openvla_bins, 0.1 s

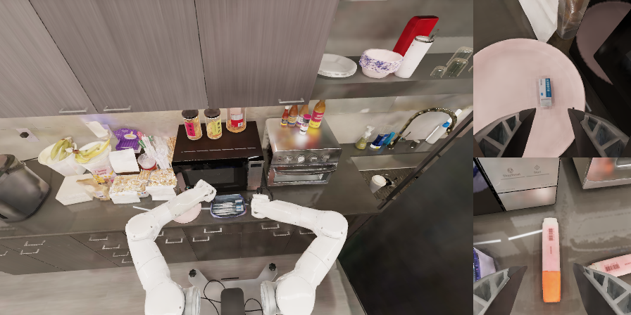R 128 258 1197, 7 13 99, 99 8 -8, 46. L -267 255 1196, -43 35 83, 44 -72 54, 33. Camera 1129, -1 -67 -74

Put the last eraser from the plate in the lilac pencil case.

128 128 128 128 128 128 151 127 128 128 128 127 126 120
